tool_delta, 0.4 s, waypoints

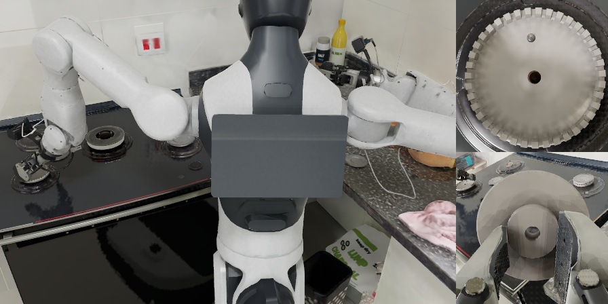R 277 541 1265, -93 -7 37, 35 19 92, 28. L -618 829 1180, -65 70 30, 45 3 89, 117. Camera 856, 0 55 84, 100 0 0

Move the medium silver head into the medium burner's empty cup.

R500500500500500500472 L481500519500500500501
